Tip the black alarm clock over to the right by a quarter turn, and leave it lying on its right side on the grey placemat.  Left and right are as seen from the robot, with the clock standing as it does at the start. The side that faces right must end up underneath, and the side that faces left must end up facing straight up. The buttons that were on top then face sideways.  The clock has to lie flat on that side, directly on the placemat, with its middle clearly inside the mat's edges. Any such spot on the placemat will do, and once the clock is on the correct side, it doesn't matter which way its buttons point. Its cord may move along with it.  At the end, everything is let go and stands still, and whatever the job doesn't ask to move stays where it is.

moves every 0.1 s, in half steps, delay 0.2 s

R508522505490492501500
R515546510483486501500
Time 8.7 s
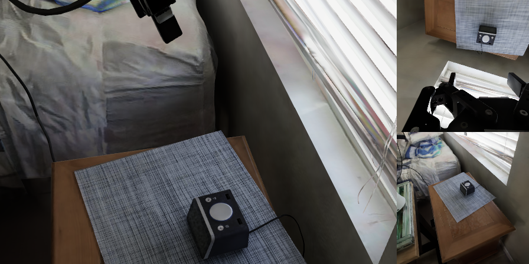C543 R485581373537593496461519590087e347508340

R525570516473476502500
R534588522467470503500
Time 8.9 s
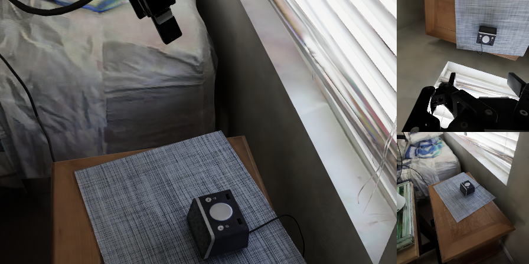C543 R485583373537593495459521589087e348507340

R533578519472474503500
R536580518469474504500
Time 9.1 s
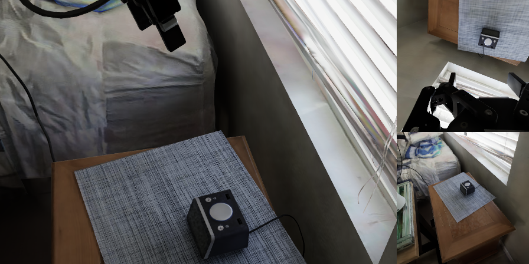C543 R486589374537592490453528584087e352505342

R540580516468472505500
R536566514472476503500
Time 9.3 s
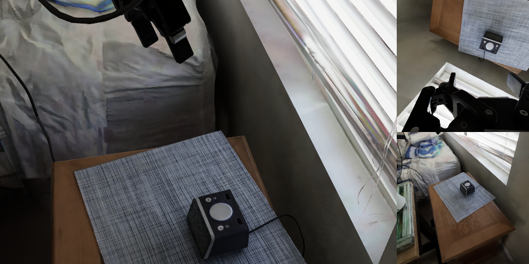C543 R488596376537592484446535577087e358501345

R536572518472476506500
R538576522470476507500
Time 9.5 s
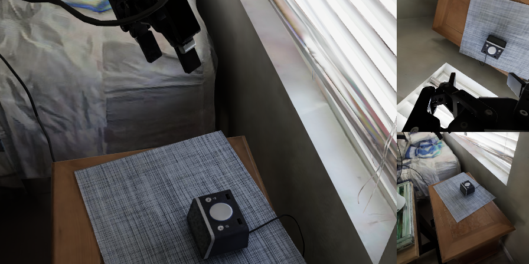C543 R489601377537591481441539571087e362500348

R535560523475480505500
R536568528474478507500
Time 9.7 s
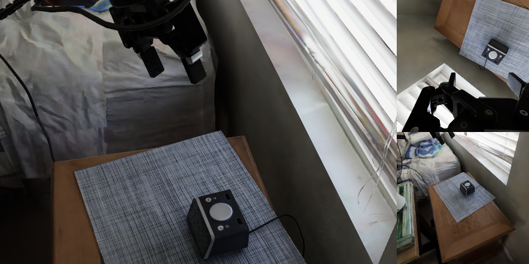C543 R490606377537590476436543564087e368498351

R540574530470476509500
R536562528476480508500
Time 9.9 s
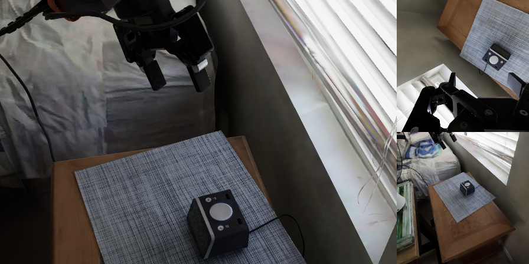C543 R491612379536588470431547555087e375496355

R536572533476480511500
R536578533472478513500
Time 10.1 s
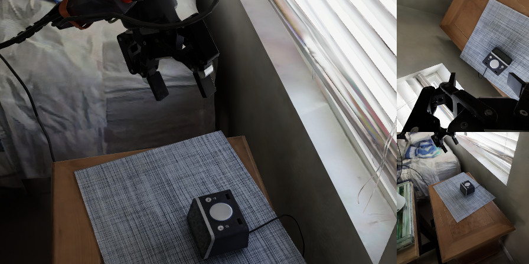C543 R492616380537587467428549548087e381495356

R533562526476484511500
R531570530474482514500
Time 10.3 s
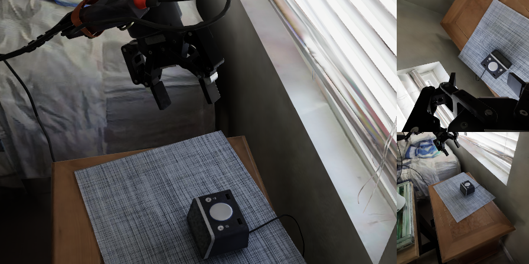C543 R494621382537586463424550541087e389495358

R534576532469480515500
R530562527475484513500
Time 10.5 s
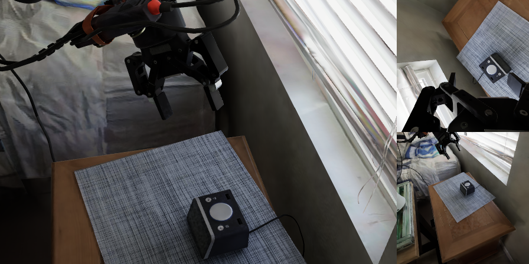C543 R494626383536584460420550533087e397495359

R529572533474484514500
R529578536470482517500
